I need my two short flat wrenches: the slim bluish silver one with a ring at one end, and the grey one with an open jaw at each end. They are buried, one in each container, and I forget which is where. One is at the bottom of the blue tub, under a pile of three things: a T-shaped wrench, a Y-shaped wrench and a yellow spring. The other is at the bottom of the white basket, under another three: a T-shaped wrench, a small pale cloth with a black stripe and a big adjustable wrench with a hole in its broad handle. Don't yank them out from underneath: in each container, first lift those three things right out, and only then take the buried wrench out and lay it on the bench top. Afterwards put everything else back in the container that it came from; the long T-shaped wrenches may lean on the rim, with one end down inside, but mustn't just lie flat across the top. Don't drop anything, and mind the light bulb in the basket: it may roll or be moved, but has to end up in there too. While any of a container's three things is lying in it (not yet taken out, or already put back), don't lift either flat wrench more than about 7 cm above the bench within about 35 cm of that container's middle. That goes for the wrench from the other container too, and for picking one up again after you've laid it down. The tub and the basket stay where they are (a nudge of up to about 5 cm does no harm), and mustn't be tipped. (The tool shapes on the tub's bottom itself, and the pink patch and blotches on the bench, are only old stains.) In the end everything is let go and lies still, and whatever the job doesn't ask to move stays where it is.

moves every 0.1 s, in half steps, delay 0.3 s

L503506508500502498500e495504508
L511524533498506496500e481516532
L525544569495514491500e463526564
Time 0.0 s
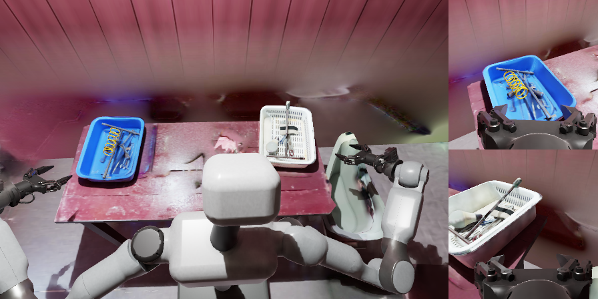C560 R635766408456558569584500554090e633742274 L354730364536559573590500456090e374718244

L544556601491520491500e451528597
L555556623488524495500e449520623
L567546632486526503500e453504640
L569532632485526510500e462478647
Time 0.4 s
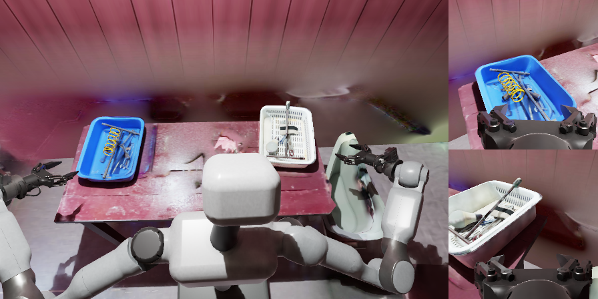C560 R635766408456558569584500554090e633742274 L357736373542559569587495450090e370721253

L559512623484524520500e475452644
L539496605483518530500e488430629
L523480585484512533500e501420609
L501464562488506533500e508414579
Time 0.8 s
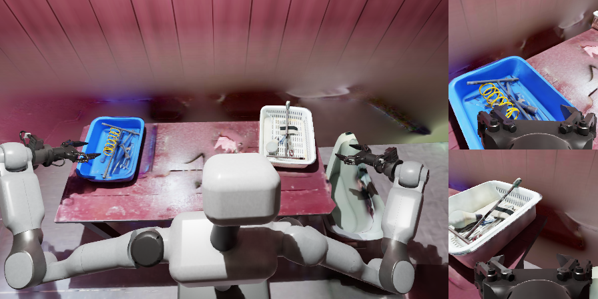C560 R635766408456558569584500554090e633742274 L371745399551568553576493436090e361719280

L487464543493502527500e513428552
L488476523496500518500e509456527
L491492507499498508500e503484508
L496498502
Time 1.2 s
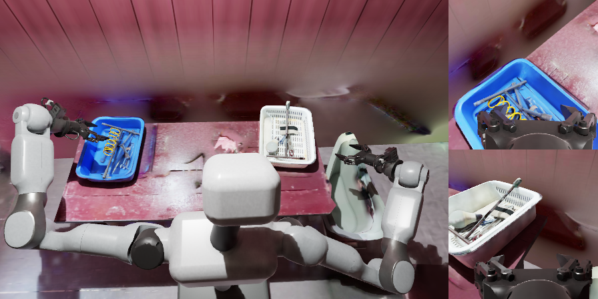C560 R635766408456558569584500554090e633742274 L375741415538583542571503430090e361705301

hold
hold
hold
R498500504500498496500e502498504
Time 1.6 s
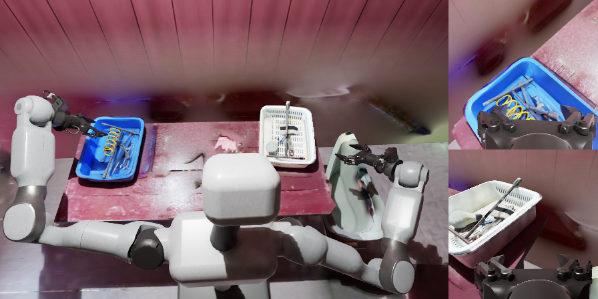C560 R635766408456558569584500554090e633742274 L374739417533585541571506430090e361700304

R490498517503492488500e506492515
R476492538507482475500e513482530
R462488554510472463500e519470546
R448480569513462453500e524458559
R437476578516456443500e525448569
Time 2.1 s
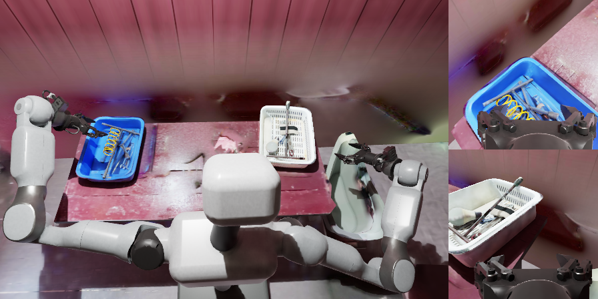C560 R635766410458560568582494557090e634740276 L374739417533585541571506430090e361700304

R423470582519448436500e522440577
R407468581519440432500e519430584
R397464578521432430500e513420588
R390466569520428428500e507412589
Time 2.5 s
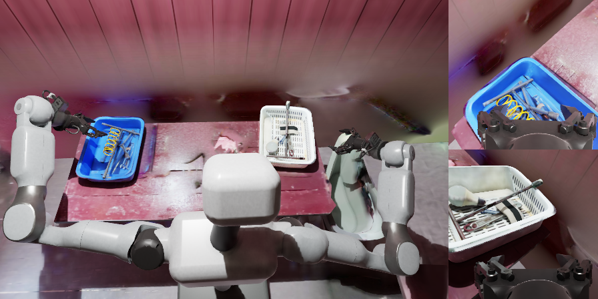C560 R626763423463567564557462573090e638732287 L373739417533585541571506430090e362700304

R388474554518426425500e499408588
R383484540514422425500e489406585
R393486525510422429500e482400579
R408486512507424430500e475398570
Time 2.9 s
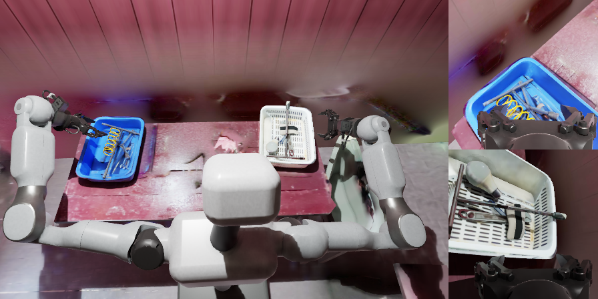C560 R607757437470575559492437577090e640717303 L373739417533585541571506430090e362700304

R424496500503430432500e469404561
R441502492501436438500e464412553
R455504487498442443500e463420544
R474506483495452451500e464432536
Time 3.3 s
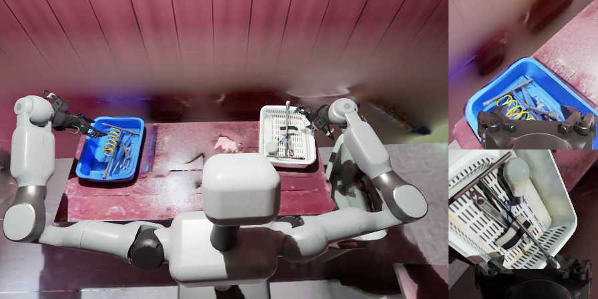C560 R589755442480584550427453550090e637699318 L373739417533585541571506430090e362700304

R484504484494462459500e469444529
R493502489495474469500e474458521
R497502494496484481500e482474514
R498500496499494492500e491488505
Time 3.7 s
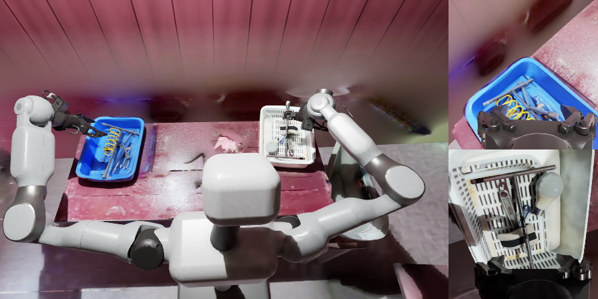C560 R581757439495590543402487517090e631685326 L373739417533585541571506430090e362700304

hold
hold
hold
hold
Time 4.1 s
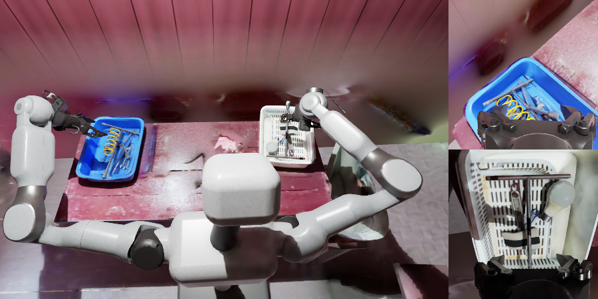C560 R580757438501591541400498508090e628681328 L373739417533585541571506430090e361700304

R500512500500500500489 L502516502499490506491
R498524498500500500489 L502532504499480512491
R497546494498500500472 L510558503498468520477
R497558490498500500478 L500576502497452530482e585266473
R497572488498500500462e499504506 L483606490494430540468e618250502
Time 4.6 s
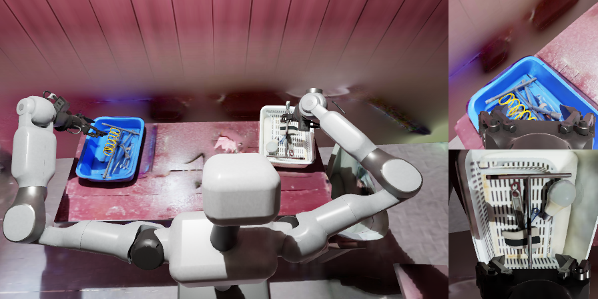C560 R581758438502591542400498508084e628681328 L374740418529586543575508434085e362698303

R497578490498500500473e497504510 L461630474491414545477e640274541
R501572492496500498476 L452640463489406549467e640326583
R498562498496500500489 L454644461489404551478e634378625
R498550500498498500494 L458644461487424543482e614426637
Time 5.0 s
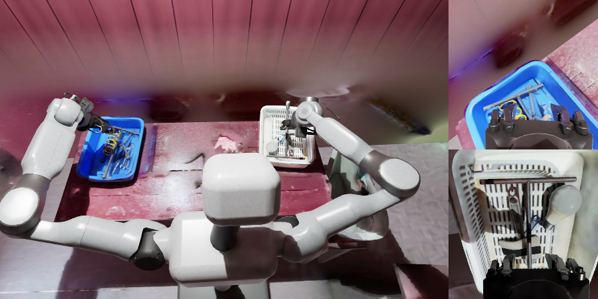C560 R580768437502590543400499508047e628683329 L381748425512587548583518447054e371674304

R502540502 L464642462486442535492e596464637
R502528502e491490511 L477610469488470521500e569488604
R502520502e489484509 L491564487491494507500
R504508504500502500471 L494520501498500500478
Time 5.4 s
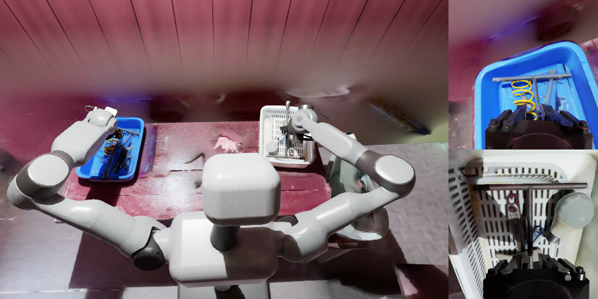C560 R580779437503591542400500508030e627684332 L376767426473586544592536486024e388656317

R502502504500502500471 L498510502500500500478e534486522
R502502500500500500481 L500504502500500500487e534484518
R500502500500500500491 L498502500500500502491
R502502500500500500491 L498502500500500500491
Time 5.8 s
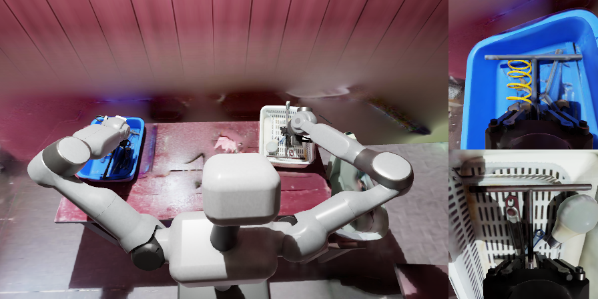C560 R580782438503591542400499508014e626682333 L374778423465586538591541492011e396654330

R502502500500500500491 L498502500500500500491
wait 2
R502478500 L500478500
R502456500 L500454500
R498412504 L497430506506502501491e539458472
R495380508 L497424508510504501491e548452469
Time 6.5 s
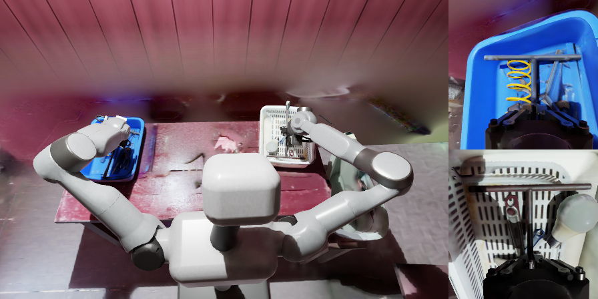C560 R580782437503591541400500508010e626682333 L374778423465586537591541492009e400652331

R464368500500498502491e468428483 L496424504510504501491
R435378487496496502491e450412493 L498428502508504499491
R407428470492494497491 L517434496508504497491e542462462
R388472460490494497491 L531440491509502495491e554458465
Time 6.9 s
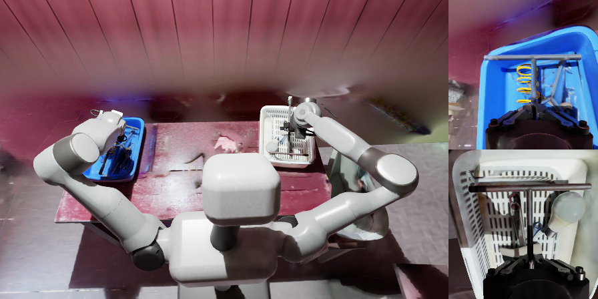C560 R579767435502592539400499508010e625677330 L374766423466585540591541491009e406645326

R373506446486490497491 L571474475505502488491
R373514446486490497491 L601508462504502482491
R373520446486490499491 L632530452500506478491
R373520446484490498491 L638530450501506476491e517484470
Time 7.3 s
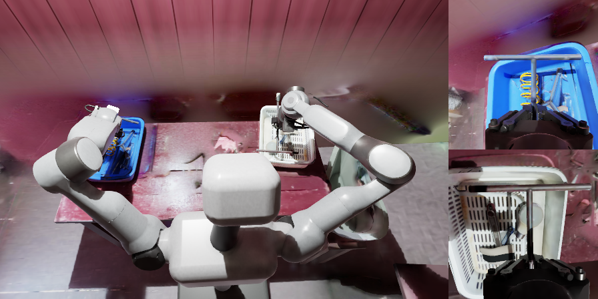C560 R560757428501595532400499506010e614663332 L379755421470584545592537492009e412638318

R373520444484490498491 L642530451503506476491e513488471
R373520448486492499491 L640532448503504476491
R378534451486492499491 L638542446503504476491
R386550454486492499491e421510564 L634548448502506478491
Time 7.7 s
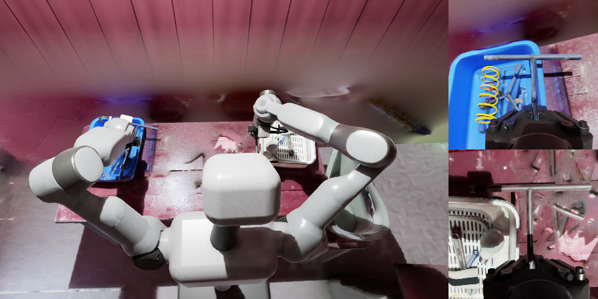C560 R535761416499598521400499500010e599655341 L404760412484587547597522491009e414636312

R427586470492494499491e449534567 L618576452500506480491e462526538
R461614484 L601600458498504482491e448546575
R489608487 L563606471497502488491
R497588488 L534594483498502496491
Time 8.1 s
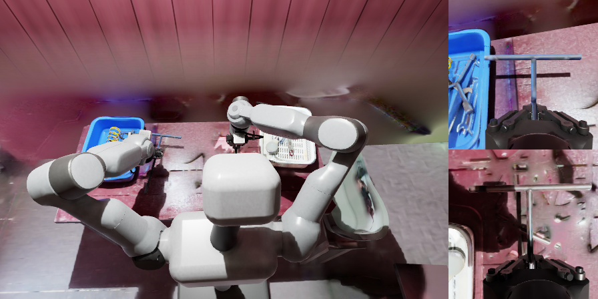C560 R513769408499599513400499496010e583653351 L430768403499587550599507489009e414636311

R498556496 L511566493
R499538494 L509544495e466538535
R496518498498500500516 L504520500500502498516e463530512
R498508498498500500516 L506508503500500496516
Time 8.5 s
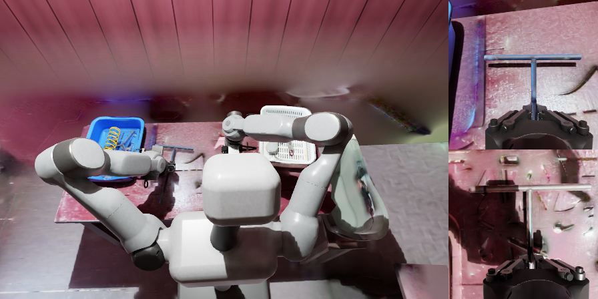C560 R511788406499599512400500495010e579660360 L440787398505587549599501488009e407644326

R498502502500500500514e508510505 L504500504500500500514
Re508510505
R496500500 Le492504499
R496500500 Le490506499
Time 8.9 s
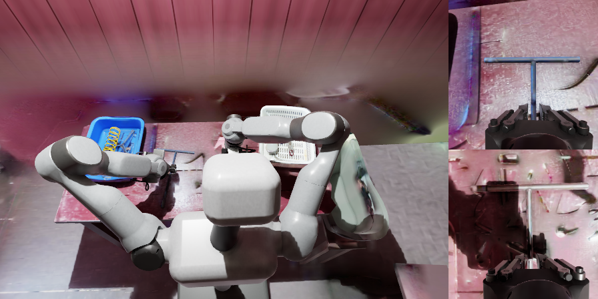C560 R511791406500599511400500495022e578662363 L441791398506587549599500488022e403649330

hold
hold
hold
hold
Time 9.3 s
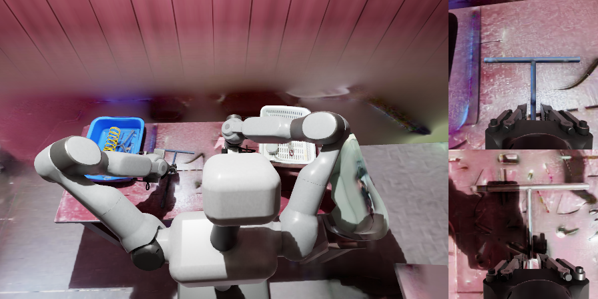C560 R511791406500599511400500495025e579663363 L441791398505587548599501488024e402649329

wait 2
R500472500 L500478500
R500446500 L500456500
R513404513502508502500 L491422507
R530380523500518502500 L481404506e475476399
R567396551500542502510 L441408522502494498508e462492399
R597424571500562504510 L412420533500492498508
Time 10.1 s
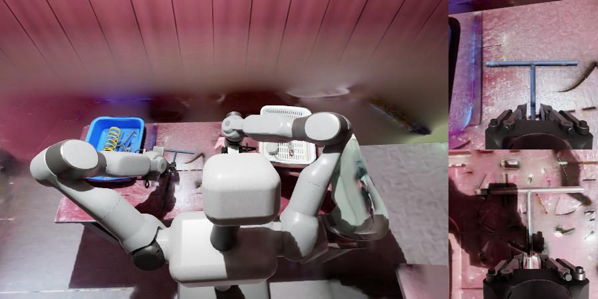C560 R511785405500600510400500496025e580661360 L441786398505588548599501487024e402647324

R623464575498572504516 L385446540498490500514
R625484578498574504511 L377466545498490500510
R627496574496574504515 L371484541496490500514
R627498572496574504510 L371488543498490502510e499502510
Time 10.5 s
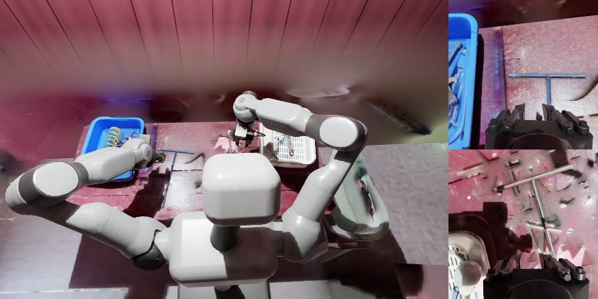C560 R526768414501600508404499528035e587656352 L429770401505589546599500489032e397645308

R627498572496574504514 L371490541498488502514e511496525
R625500572496572504510e503516514 L367492538496488502510
R627500572498572504514e496518520 L367492538494490501514
R631498572498574502510 L369492538496490502510e509508551
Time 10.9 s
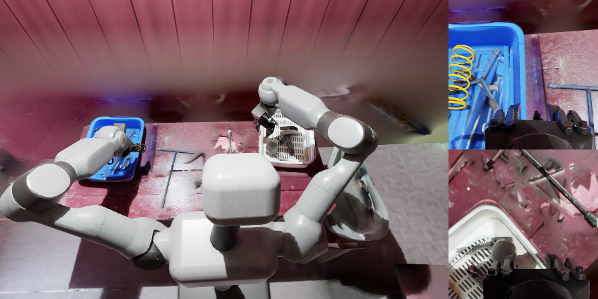C560 R550766429502600504431498573051e593659352 L405767409503590544600499495049e393647306

R616498567498566504513 L386492536498490500511e522500557
R606502562500560504508 L396494529498492504507
R576504542500542502507 L427496520498494502506
R551504528500528500500e484514520 L454496513e524498539
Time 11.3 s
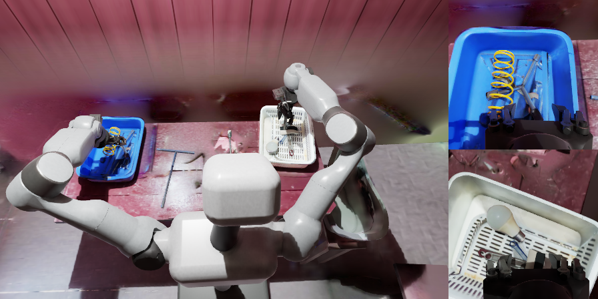C560 R574765442500600501476499597067e593664356 L380766416501592540600499501064e393649314

R523502512500512500500e483502512 L477498506e529492531
R512500505 L486498501
hold
hold
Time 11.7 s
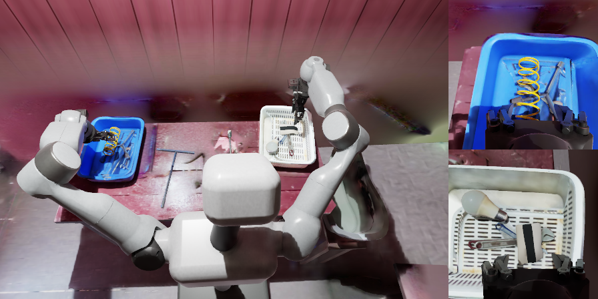C560 R587765450498600501503499600075e593669360 L368765419499592539600499504071e396650321

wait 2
R500520500500496500500 L501514514
R500542500500490500500 L499528530504500500500
R503576494498484500500 L498552542506500501500e508524555
R505596492496482500500 L497568546506500501500e509534565
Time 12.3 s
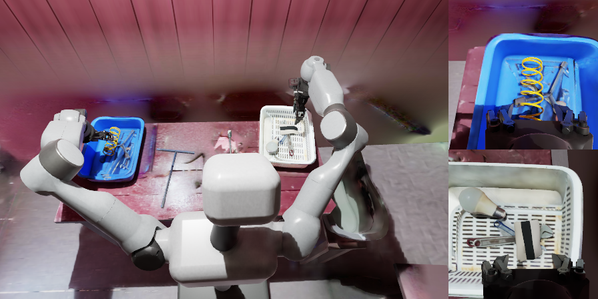C560 R588766450499600502503498600075e592669361 L367766420499592539600500504071e397650324

R503592490496488500500 L495570530
R501580492 L498560518
R503554494 L499540512
R503538494 L501528506
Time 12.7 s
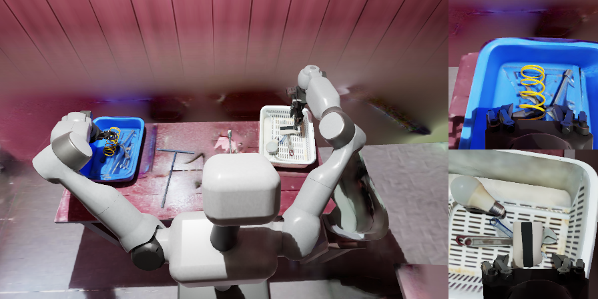C560 R588779451499600501492498600075e593673363 L367776428498591542600500504071e398654333

R502520498500500500473e491502505 L499514506500498500460
R502512496500500500473e490496503 L502508502500498500460e513500513
R502504496498498500480 L502502502500500500460e513498509
R502500498498498500489 L500500498500502500460
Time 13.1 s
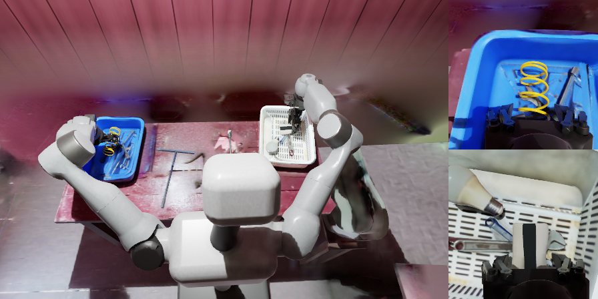C560 R588789450499600501491499600072e593677365 L366784430498591542600500504066e397659337

R502500500500500500489 L500500498500500500460
R500502500500500500489 L498500498500500500460
hold
hold
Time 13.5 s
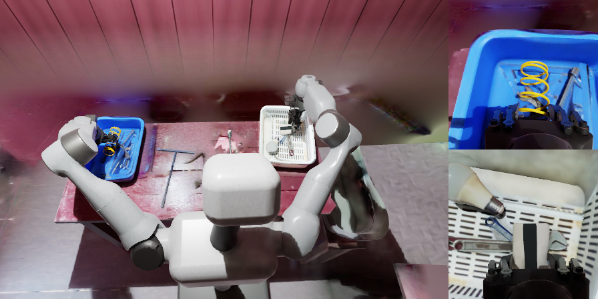C560 R588789450498600501490499600060e592677366 L366784430498591542600500504051e398659339

hold
R502476498 L500478500
R502452498 L500458500
R484414502 L509422507502506500490
R467390505 L517400508504510500490
R423396504504502500490 L552406518508530501490
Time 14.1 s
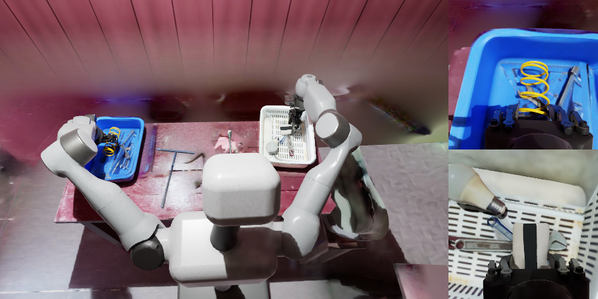C560 R588787449499600500490500600060e592675365 L366782429498591542600500505051e399658338

R389416502 L584428521508550499490e530470485
R362448491500500500490 L608464522506558497490e520486500
R358466493e427466506 L604482523508558499490
R354478491500500498490e425474508 L610492524508560497490
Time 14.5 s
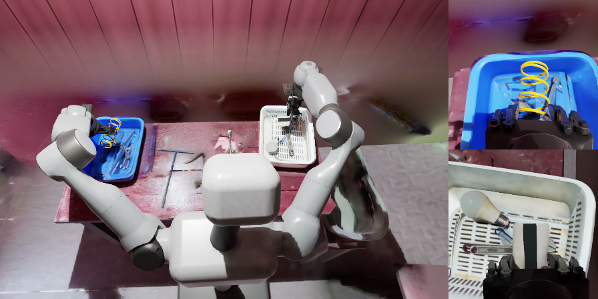C560 R579770449498600501493499600060e588668362 L374766431506590544599500488051e402651333

R358480491 L612498522507560495490
R368488490 L610496526507560495490
R382496492500500500490 L608494525507560495490e494528534
R422526494 L608494525507562495490e496534540
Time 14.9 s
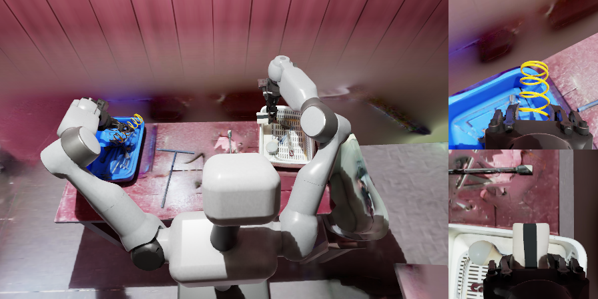C560 R552763448499600501495499600060e575662363 L396763434526587541585499447051e404651335

R454548499 L610494528507560493490
R484564496 L602524527507556495490
R492568495e516534522 L598550526507554495490
R497570494e522536522 L569584515502538496490
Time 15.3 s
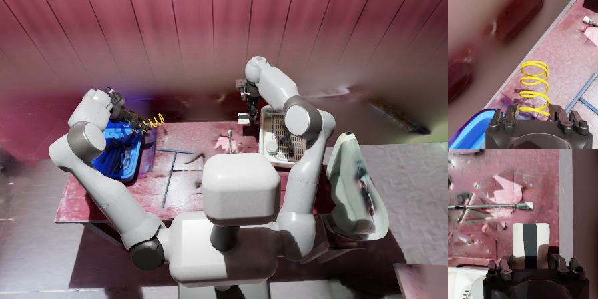C560 R533765447499600501496499600060e566662365 L418763437546585528554498416051e405657342

R497570494 L541598512502522496490
R501568494 L515588506500510498490e488558533
R500566496 L508570503e486546521
R500552496 L505540507
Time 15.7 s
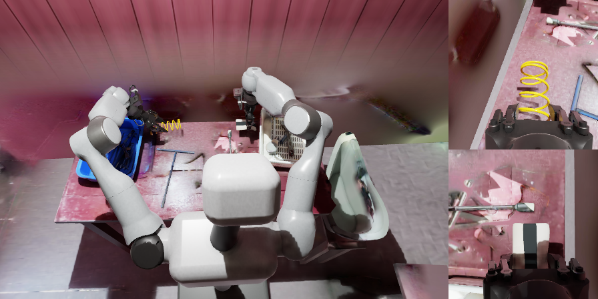C560 R531777447499600501495499600060e567667369 L434774441555582514524500403051e408668355

R500538496 L506528505
R500520498500500500514 L504512504502500500515
R500510498500500500511e514512503 L502504504502500500515
R500502498500500500508e514510501 L504498502500500498513
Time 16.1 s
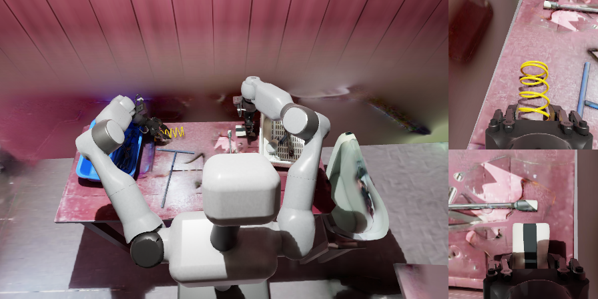C560 R531789446499600501495499600060e568672372 L435788441556582512522500402051e406676359

hold
hold
hold
hold
